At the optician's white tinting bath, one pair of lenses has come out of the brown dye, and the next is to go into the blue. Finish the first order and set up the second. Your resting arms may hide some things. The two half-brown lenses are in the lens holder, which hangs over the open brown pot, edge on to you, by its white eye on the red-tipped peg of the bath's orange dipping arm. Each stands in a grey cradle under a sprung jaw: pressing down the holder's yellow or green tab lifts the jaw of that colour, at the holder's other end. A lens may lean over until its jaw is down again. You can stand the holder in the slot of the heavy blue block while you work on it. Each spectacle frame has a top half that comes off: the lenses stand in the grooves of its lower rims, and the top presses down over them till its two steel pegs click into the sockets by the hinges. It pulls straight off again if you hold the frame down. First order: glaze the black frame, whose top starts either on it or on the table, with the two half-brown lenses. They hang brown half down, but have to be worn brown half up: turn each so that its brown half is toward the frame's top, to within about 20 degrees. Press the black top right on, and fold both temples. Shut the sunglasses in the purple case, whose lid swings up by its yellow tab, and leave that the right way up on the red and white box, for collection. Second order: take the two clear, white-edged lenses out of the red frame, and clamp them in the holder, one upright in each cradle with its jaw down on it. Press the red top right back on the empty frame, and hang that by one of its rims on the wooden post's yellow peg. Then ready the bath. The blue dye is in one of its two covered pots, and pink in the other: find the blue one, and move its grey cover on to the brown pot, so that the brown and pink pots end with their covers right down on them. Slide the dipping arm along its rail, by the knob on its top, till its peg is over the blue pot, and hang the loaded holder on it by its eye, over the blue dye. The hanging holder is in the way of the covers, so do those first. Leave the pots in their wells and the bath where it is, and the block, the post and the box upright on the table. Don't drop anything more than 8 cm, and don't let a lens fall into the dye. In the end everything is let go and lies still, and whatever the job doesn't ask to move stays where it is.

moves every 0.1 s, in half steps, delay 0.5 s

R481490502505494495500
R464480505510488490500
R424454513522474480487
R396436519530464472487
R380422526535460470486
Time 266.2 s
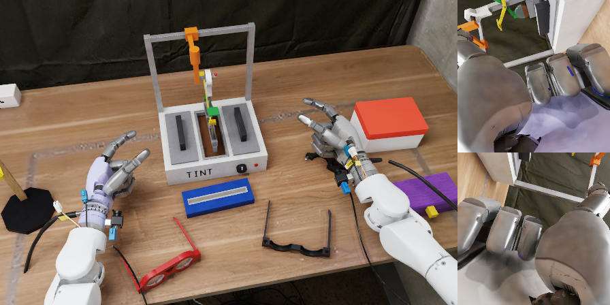C552 R545681417406491532476454415095e608659286 L454682393586488550459544580096e438658250

R376418527537458469491
R376422525535458468487
R382420529535460470491
R413436525527472479494
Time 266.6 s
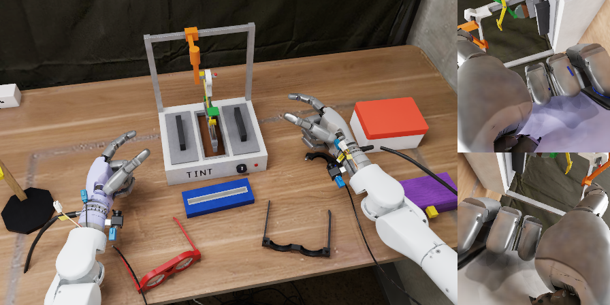C552 R534676417402499518484465408085e605657292 L454682393586488550459544580096e438658250

R443452521517482485500
R475482511508492491500
R491492506
hold
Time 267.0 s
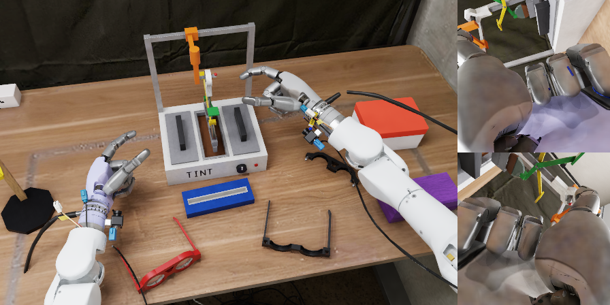C552 R509663420403520490508490401065e595647312 L454682393586488550459544580096e438658250

hold
hold
hold
hold
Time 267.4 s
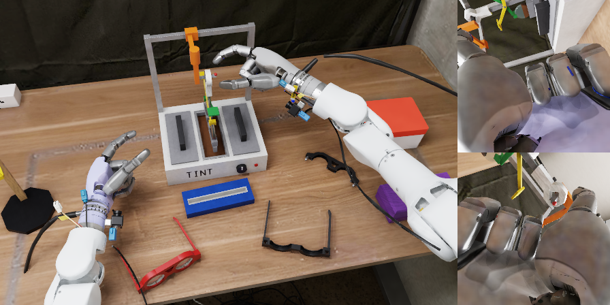C552 R499655423406530482519500402060e584636324 L454682393586488550459544580096e438658250

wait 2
R494502499
R486504497
R472508496
R462510494502498502500
R467510493e443470517
R480508500
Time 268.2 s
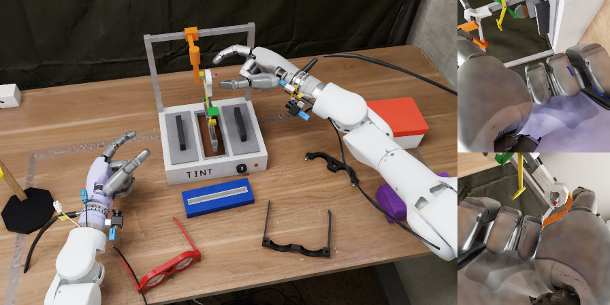C552 R498655423407531482519500402060e583635325 L454682393586488550459544580096e438658250

R497502505500500500460
R500500502500500500460
R500502500500498500470
R498502500500498500471
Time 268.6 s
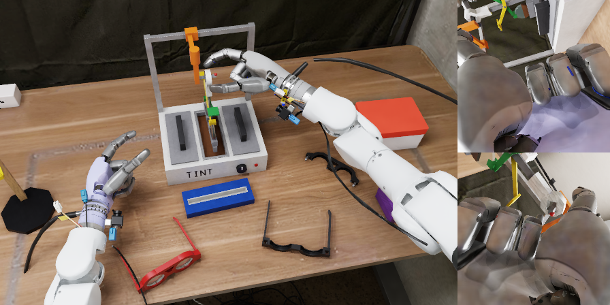C552 R491657421407530481521501402060e577633326 L454682393586488550459544580096e438658250

R498502500500498500471
hold
hold
hold
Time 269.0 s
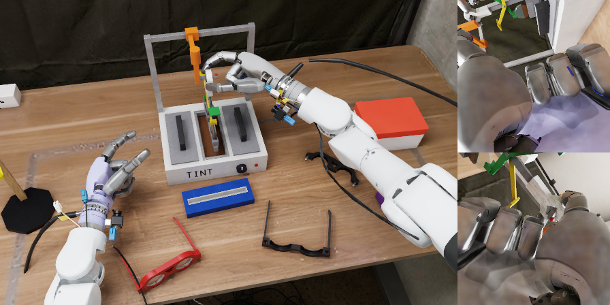C552 R491658422406530481520500402033e573631327 L454682393586488550459544580096e438658250

hold
R498500500
R498498500
R500496498500500498490
R500492498
R500492500498500498490
R504492501
R506496501e542532482
R503498495
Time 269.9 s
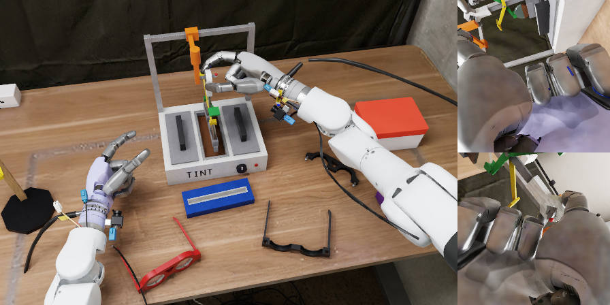C552 R491657422407530481520500402033e574631327 L454682393586488550459544580096e438658250

hold
R504496503
R504496503
R504498503
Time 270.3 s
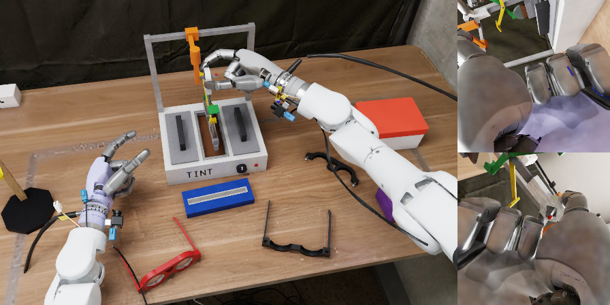C552 R490657422407532480521499402033e578634326 L454682393586488550459544580096e438658250

hold
hold
R498496500
R498496500
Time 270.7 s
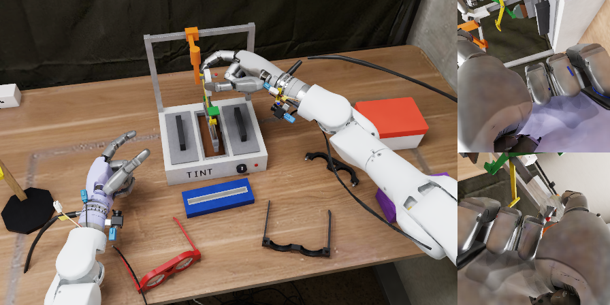C552 R490656421407532480521499402033e580635325 L454682393586488550459544580096e438658250

hold
hold
hold
R504502501
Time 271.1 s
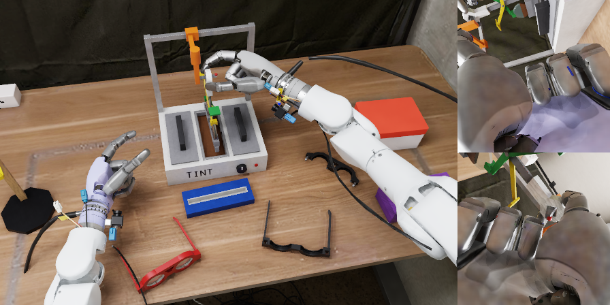C552 R490656422407531480521499402033e580635325 L454682393586488550459544580096e438658250

R506502499500504500490
R520502502e525514489
R531502500
R538502506
R539500508
R531500506
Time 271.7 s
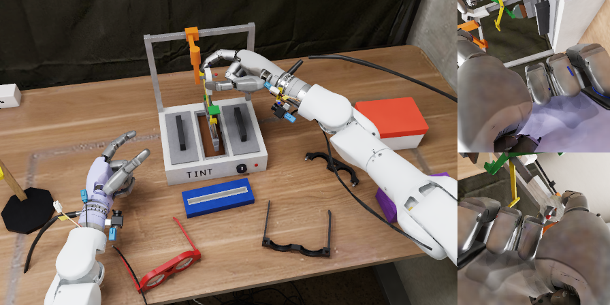C552 R491656422407531482519499402033e581636324 L454682393586488550459544580096e438658250

R522500504
R512500502
R506500501
hold
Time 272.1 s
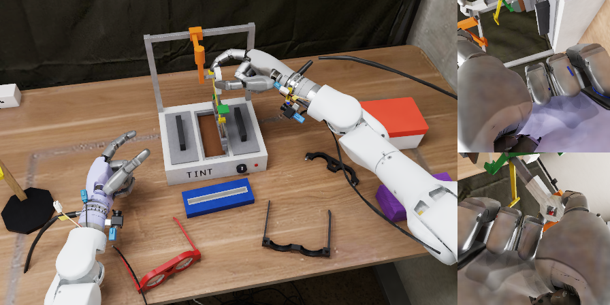C552 R498656423407531482519499402033e584637324 L454682393586488550459544580096e438658250

hold
hold
hold
R498500502
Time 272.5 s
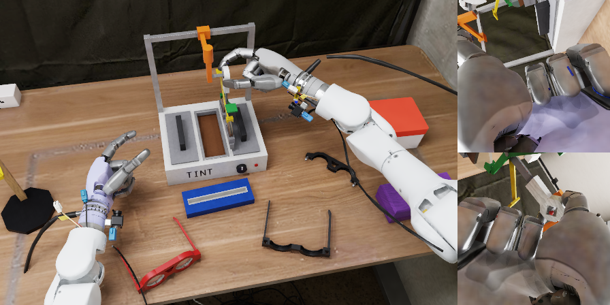C552 R500656423407531482519499402033e585636324 L454682393586488550459544580096e438658250

R497500504
R500498502
R504496501
R514496503
R519498506
R519498506
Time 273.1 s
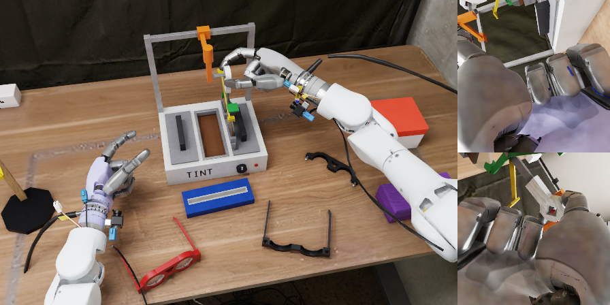C552 R501657424407531482518499402033e585636324 L454682393586488550459544580096e438658250

R513498505e506500499
R506496501
hold
hold
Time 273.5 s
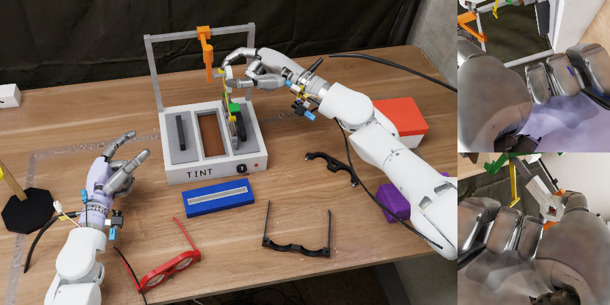C552 R503656424407532482519499402033e585635325 L454682393586488550459544580096e438658250

hold
hold
R502480502
R500458500
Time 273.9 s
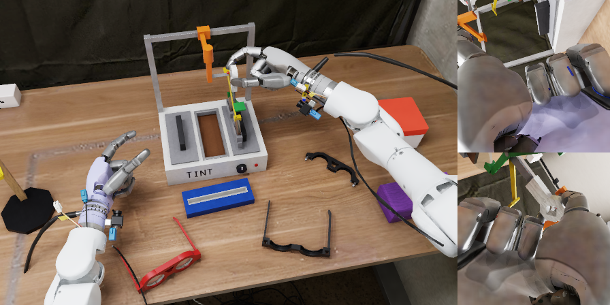C552 R505656424407532482519500402033e586635325 L454682393586488550459544580096e438658250

R506462483 L509486486503506507500
R507480465 L520472473505512513500
R520494435 L540442443511524527488
R530490412500496498490 L555420420515534536488
R544482405500480498490 L562406407520540543488
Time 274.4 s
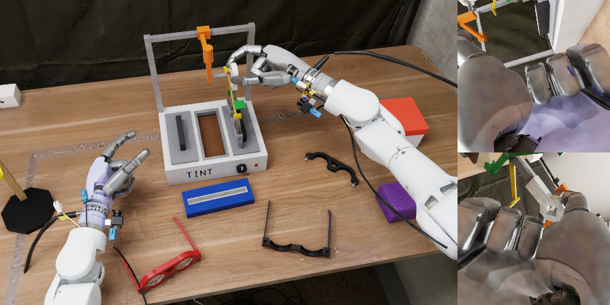C552 R505654425407532482518498402033e589636324 L454682393586488550459544580096e438658250

R555476411500464500490 L565406405520542543493
R553476429502462500490 L565412411520542543490
R542482443502462500490 L564420417521542545492
R511496417502462500490 L562432429521542545489
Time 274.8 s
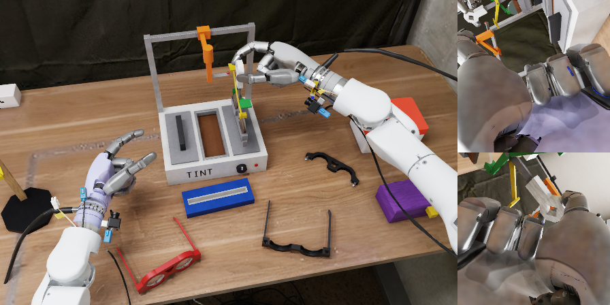C552 R509649417407532482518499402033e601641317 L460673386592498539465534587087e431655245

R486510391502464500490 L560442439521542545492
R459532353500462500490 L556454454521540545489
R444546335498464500490 L557462463522542543492
R441548339498466500490 L555480473522542543489
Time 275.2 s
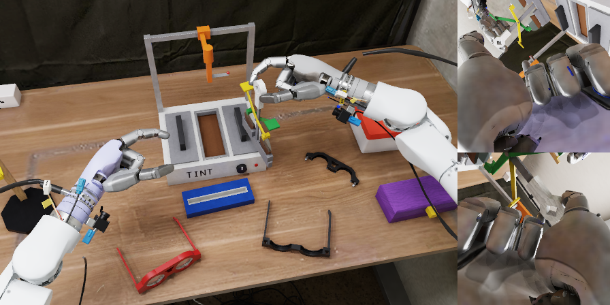C552 R519645399414531460542499409033e611640312 L474655367597523511485513598070e418643238

R445544350500470500490 L555488481524542544492
R461530392500478500490 L554490487522542543490
R473520425498486502490 L553490489522540541493
R487510465500494500490 L540490494516530530495
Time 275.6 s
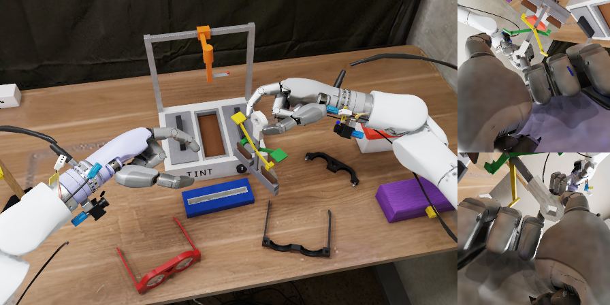C552 R515647376427532440564500423033e611642310 L486646355584553489513499599052e411633242

R495504485 L529490496510520519500
L514494501506510509500
L506498501
hold
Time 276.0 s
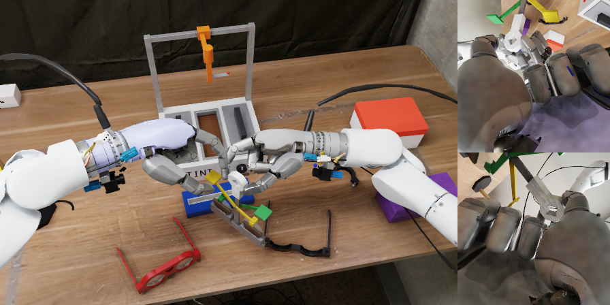C552 R506654351439531428576500435033e612647304 L496646350557579477544495590035e411630255

hold
hold
hold
hold
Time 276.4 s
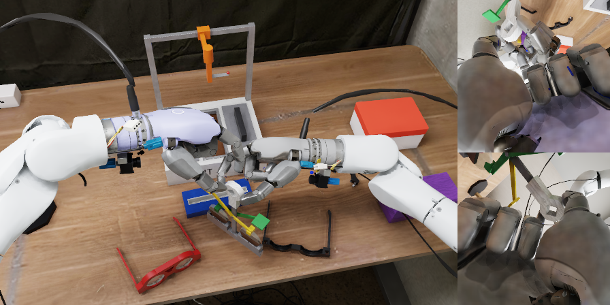C552 R505655348440532426577500437033e612648303 L501645349544586476555495583031e413629264

hold
L504510501
L508522500500502500500
L511528496
L513532495500504500500
L509520496500502500470
L504508499498500498470
L500502500500500498494
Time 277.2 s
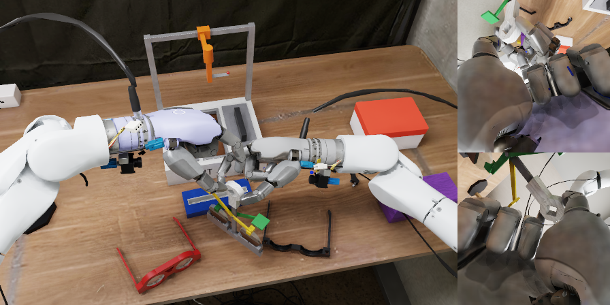C552 R505655348440532426578500437033e612648303 L502646349544587476555495583031e413629264

L498500500500500500494
L500500500500500500494
hold
hold
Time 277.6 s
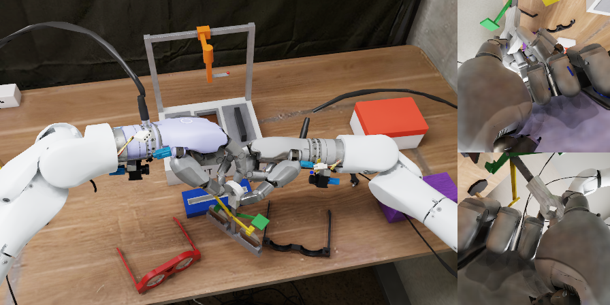C552 R505655348440532426577500437033e612648303 L504650349543587476557495582009e414631264

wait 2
R498500500500500500522 L495506513500488500494
R498500500500500500522 L492512527500478500494
R520488522500498500517 L482526558498456500494
R541478547 L476532577498438500494
R537488538506506493500 L459544598497424504494
R525498515513512488500 L436558613496418507494
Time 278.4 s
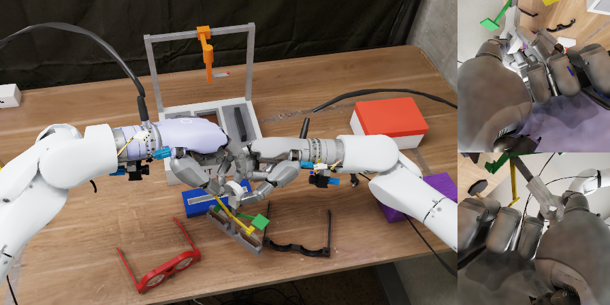C552 R505655348440532427577500437033e612647303 L504650349544587476556494583009e414632264

R500500500500500500500 L500500500500500500494
R500500500 L500500500500500500494
R505502505 L498502512
hold
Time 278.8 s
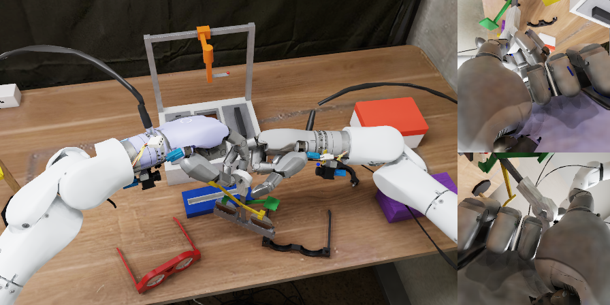C552 R508654353440531426577498437049e612646305 L508652354552584486538492592009e414634258

R502506502 L504496499
R502506502
R502506502
R502504502
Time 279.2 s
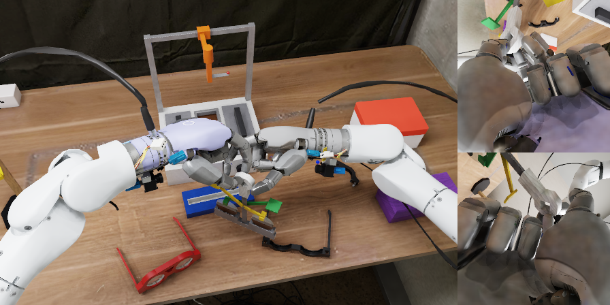C552 R508654353440531426578499437050e611646306 L508652355552585486536493593009e414635258

hold
hold
hold
hold
R512504511
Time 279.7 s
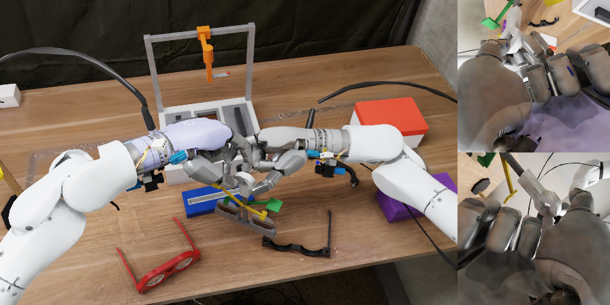C552 R508654353440531426578498437050e611646306 L508652355552584487536493593009e414635258

R524508521
R537508536
R544506546
R542508533511506496500
R538508514520510492500
R566518499536516483500 L493508515500488500494
R589532492548522475500 L485514532500478500494
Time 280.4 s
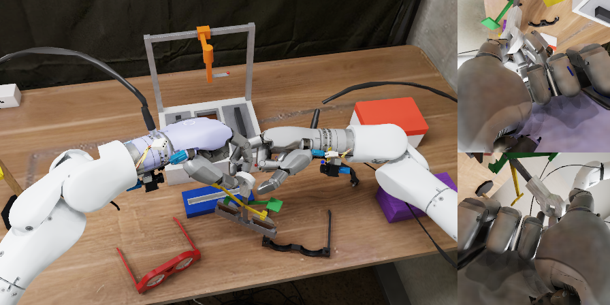C552 R512656356441530425578497437050e611646306 L508652355552584487536492593009e414635258

R614536491555528471500 L467532561497454504494
R621538486560530467500 L455542587495436503494
R619536488546530465500e613402399 L457544591496430501494
R609528488530528465500e589392406 L461546588496430501494
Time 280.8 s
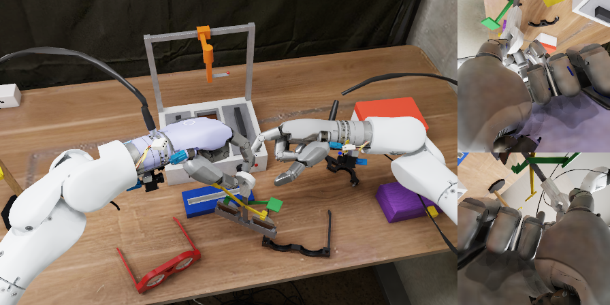C552 R523660361438545436573501431050e618641304 L508652356553584489533492594009e415635257

R597528494507528465500 L479536561496450501494
R589522496490532467500 L494520538496470499494
R567514500487526473500 L498504520500486500494
R550512496488520479500e507522446 L498502508
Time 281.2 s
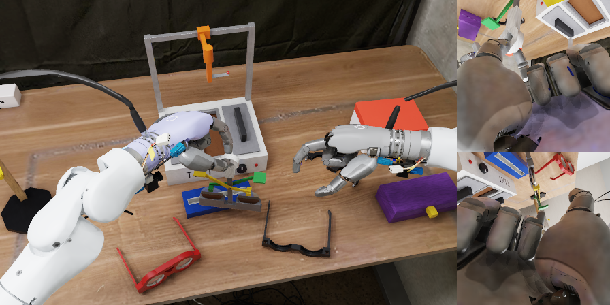C552 R544668362441575470559514420050e637631290 L500657371552585506498494600009e417639255

R525500499493510493500e499536465
R502490502 L498502502
R495488505
R498496500 L498502502
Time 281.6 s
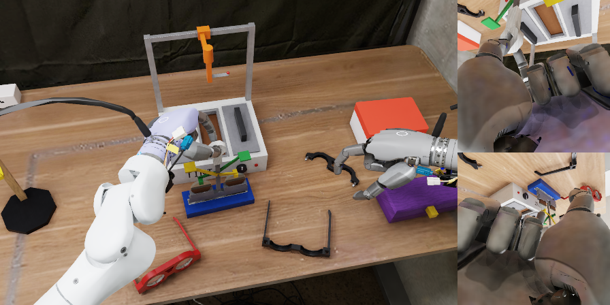C552 R565673363459590485541504409050e650613275 L495663383547586521466496594009e425646260

L498500502
hold
hold
hold
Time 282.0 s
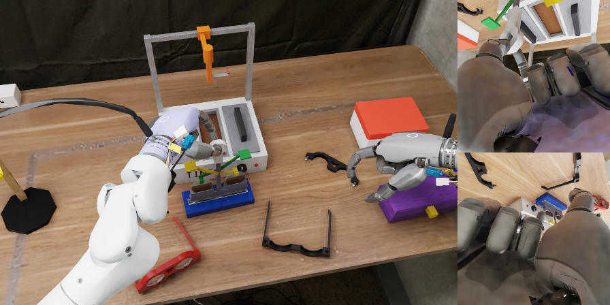C552 R568673363462591484537499407050e650615270 L495664383547586521466496594009e426647260

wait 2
L498504502498502500495
L498508502496504499495
L498514502
L495518503
L496526501
L499534496
L501524496
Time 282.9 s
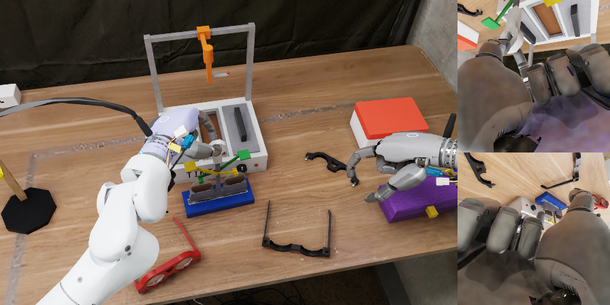C552 R568673363461591484537499407050e650615270 L495665383547586520467497594009e426647260

L501512496
hold
hold
hold
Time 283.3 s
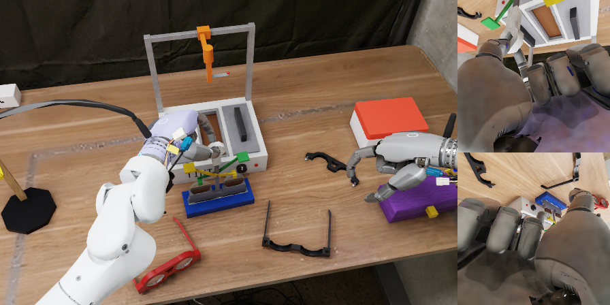C552 R568673363461591484537499407050e650615270 L495668384547586519467497594009e426647260

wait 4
R488496510509494498500 L502500500500500500528
R477492522516488493500 L502500500500500500528
R454484544529474488500e485502562 L483470494500500500517
R438478561540464484500e474520585 L466438489
R423468574544460483495 L452444486502500500500
R420464581546460483495 L457472479502504502500
